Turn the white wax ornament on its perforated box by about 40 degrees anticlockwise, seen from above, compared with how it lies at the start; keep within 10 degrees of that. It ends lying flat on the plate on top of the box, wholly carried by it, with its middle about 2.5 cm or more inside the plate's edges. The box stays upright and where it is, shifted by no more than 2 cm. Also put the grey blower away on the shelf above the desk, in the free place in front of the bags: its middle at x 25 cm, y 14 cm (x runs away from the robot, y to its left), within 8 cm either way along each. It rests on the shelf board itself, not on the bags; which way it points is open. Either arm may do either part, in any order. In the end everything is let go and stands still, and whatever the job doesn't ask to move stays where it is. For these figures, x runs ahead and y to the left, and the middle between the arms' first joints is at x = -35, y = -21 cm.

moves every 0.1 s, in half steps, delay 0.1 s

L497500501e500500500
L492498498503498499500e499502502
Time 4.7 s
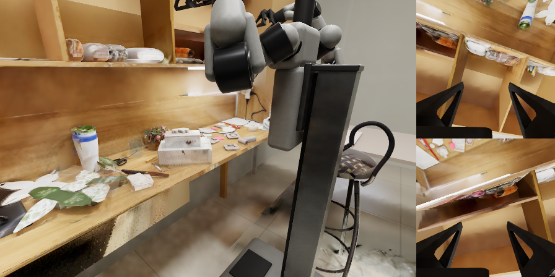C519 R562456533431538561428472436089e650501507 L480452442431535564443529423090e511500355

L480500495503496495500e496504502
L468502495505494491500e495504504
L458502492509492489500e495508504
L451504489510492487500e492510505
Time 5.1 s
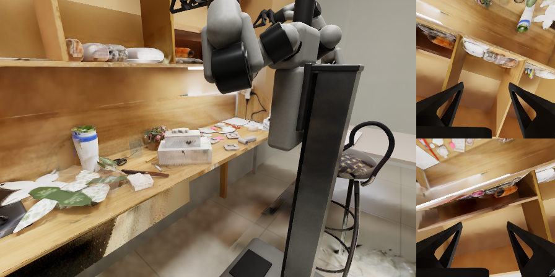C519 R562456533431538561428472436089e650501507 L475454442432538562447532422090e510500356

L443508490511490486500e491510507
L438512491510488483500e489510507
L432520493512488479500e488512509
L428526492510488478500e487514511
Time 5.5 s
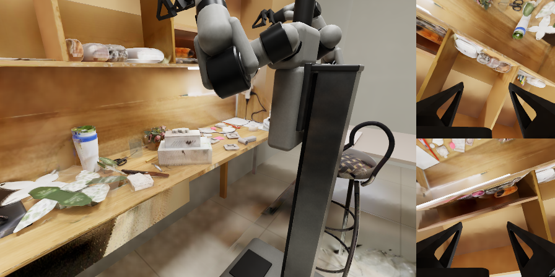C519 R562456533431538561428472436089e650501507 L463459441432544559457542420090e509502357

L424534495511488477500e486516512
L425540497511488477500e485516514
L425548502510486476500e484518516
L429556507508488475500e482520519
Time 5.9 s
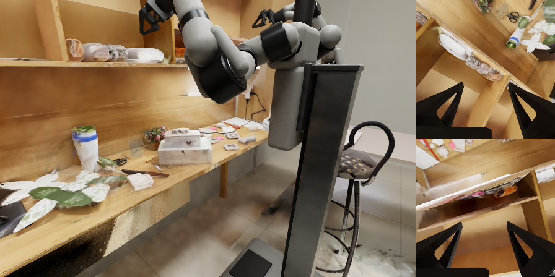C519 R562456533431538561428472436089e650501507 L447469441436553556473553419090e506505359

L434564514508488475500e483520520
L439572517506488474500e482522522
L447580527505490473500e483520525
L456582535505492473500e482520527
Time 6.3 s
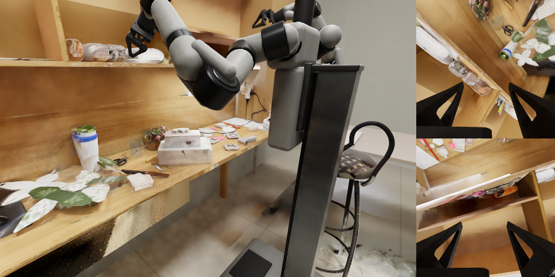C519 R562456533431538561428472436089e650501507 L434486445444564553491558419090e503509363

L467586541501494475500e481520528
L478588550500496477500e483520529
L488588556500498477500e483518532
L499588560497500477500e482518534
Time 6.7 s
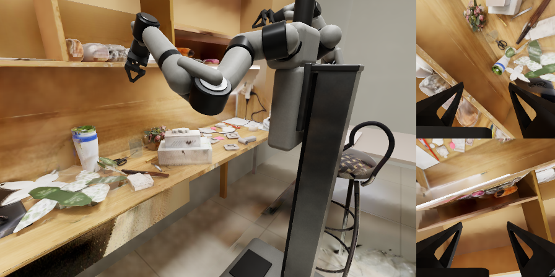C519 R562456533431538561428472436089e650501507 L429508454457575549506557418090e499513368

L510584566496500479500e484516535
L521580571494502483500e486514536
L529576568493504484500e486514536
L538572569494506487500e489512535
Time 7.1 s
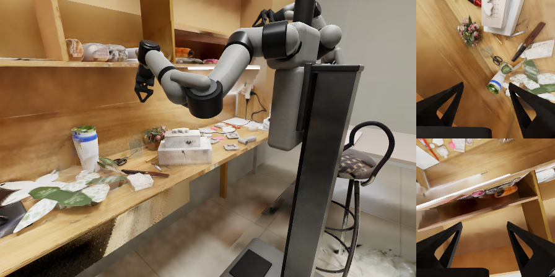C519 R562456533431538561428472436089e650501507 L433529468470584546513551415090e497517375

L545566569493508489500e489510535
L553560568493510489500e489508535
L553552564493508491500e491506534
L556546559494508494500e492506533
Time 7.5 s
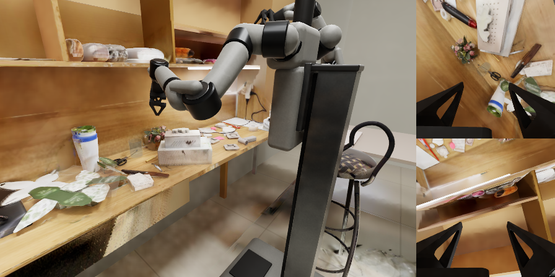C519 R562456533431538561428472436089e650501507 L445545480482590540512543410090e495519381

L558542555493510496500e493504531
L557534550495510497500e493502531
L551526544494510499500e494502526
L547522539496510500500e495500525
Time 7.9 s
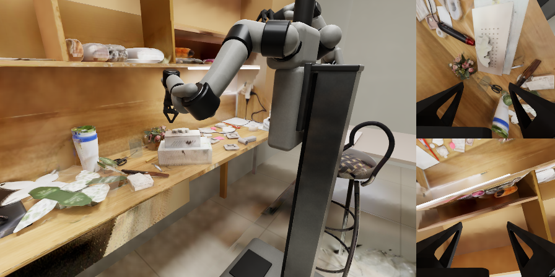C519 R562456533431538561428472436089e650501507 L458556490488593536506536407090e494520386

L543518533497508501500e497500521
L536514526497506501500e497500517
L529508522499506502500e496500514
L518500520499504502500e496498514
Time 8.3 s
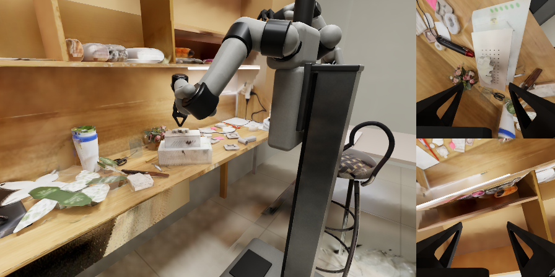C519 R562456533431538561428472436089e650501507 L467562495491594532501532405090e493521390

L506496513e497498510
L499492509e497498505
L495494504
L495494504
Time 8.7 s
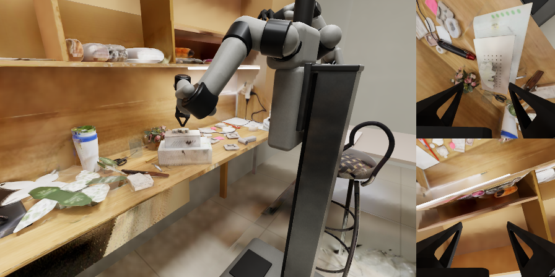C519 R562456533431538561428472436089e650501507 L470562496492594532500532405090e493521391

L495494504
L495494504
L498496503
hold
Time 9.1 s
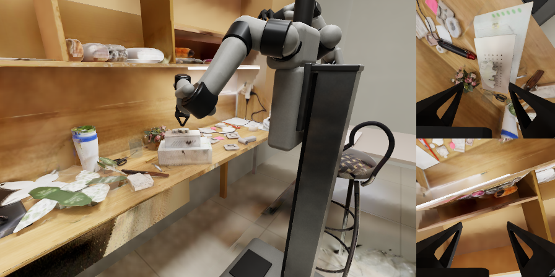C519 R562456533431538561428472436089e650501507 L469562497491594532500532405090e493520391

hold
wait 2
L499506502490502497485
L500512504480502495485
L500512512475504492493
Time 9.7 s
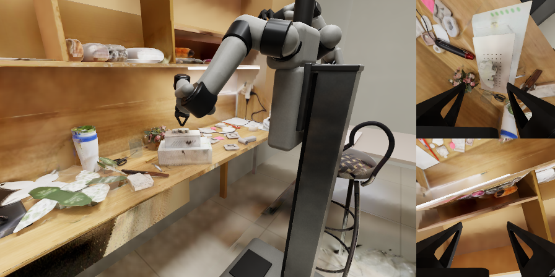C519 R562456533431538561428472436089e650501507 L469563496492596527500527404077e492520394

L501512517473504491500e471460557
L500520516472504493500e471452562
L494518515473502495500
L495508513486500496500
